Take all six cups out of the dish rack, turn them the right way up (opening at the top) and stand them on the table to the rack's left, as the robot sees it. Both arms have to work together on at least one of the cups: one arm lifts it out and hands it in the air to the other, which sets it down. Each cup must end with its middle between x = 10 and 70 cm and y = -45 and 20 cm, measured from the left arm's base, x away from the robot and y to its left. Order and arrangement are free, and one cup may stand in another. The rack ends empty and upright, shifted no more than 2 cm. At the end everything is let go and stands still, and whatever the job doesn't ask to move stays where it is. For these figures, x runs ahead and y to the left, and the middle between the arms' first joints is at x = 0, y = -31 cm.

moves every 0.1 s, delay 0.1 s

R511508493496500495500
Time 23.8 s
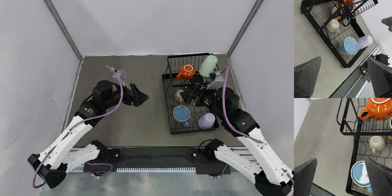C561 R543662347455532583585544529086 L489664346574531560565443449086

R522516486492500491500
R528520482490500488500
R532521477488500486500
R532520474488499486500
R529518475489498487500
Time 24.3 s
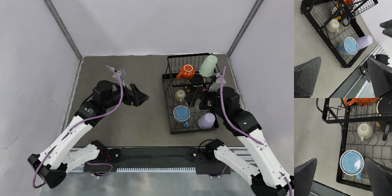C561 R550669345461545580590538522086 L489664346574531560565443449086

R530521474488499486500
R530523472487498485500
R527519474489498487500
R529520473488498486500
R530521472487498485500
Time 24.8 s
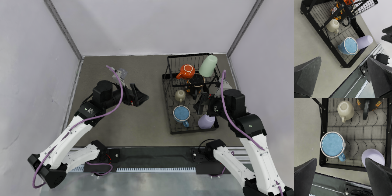C561 R562678337472562573595527514086 L489664346574531560565443449086

R526517474489498487500
R525520473488497487500
R523521474487497488500
R522522476487497489500
R517520480489497491500
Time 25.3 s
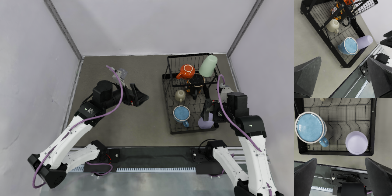C561 R573686329485577562599512508086 L489664346574531560565443449086

R513521486491497493500
R510521491493497494500
R509519495494498495500
R508516497496499495500
R508513499497499496500
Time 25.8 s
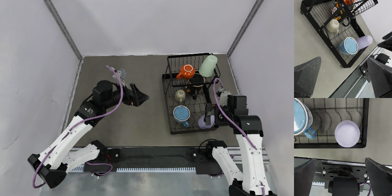C561 R577692326491583555600506508086 L489664346574531560565443449086

R508512500498500496500
R508510502499500496500
R507509503499499496500
R507508504500500496500
R507505504500500496500
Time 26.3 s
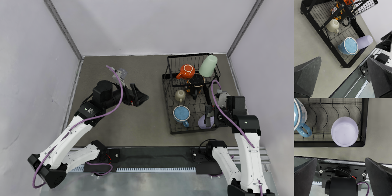C561 R579697325493586551600504508086 L489664346574531560565443449086

R506504504500500497500
R506502503501500497500
R505502503
R504502503
R504502502
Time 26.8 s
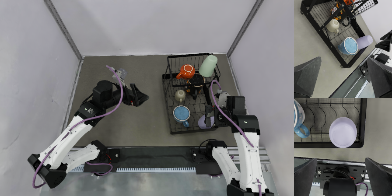C561 R580697325494586551600503508086 L489664346574531560565443449086

R503502502
R503501501
R502500501
hold
hold
